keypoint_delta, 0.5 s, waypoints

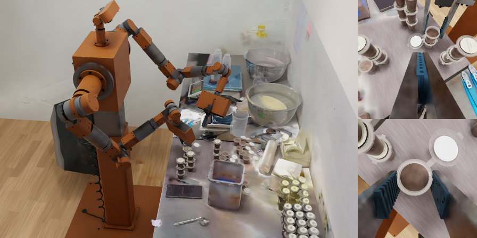R 36 1238 1594, 27 94 23, 64 1 -77, 36. L 130 1170 1660, -39 76 -52, -81 -1 59, 0. Camera 1309, 0 56 83, 100 0 0

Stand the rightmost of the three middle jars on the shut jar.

R497500501498499514517498479 L501505498499500499499500499
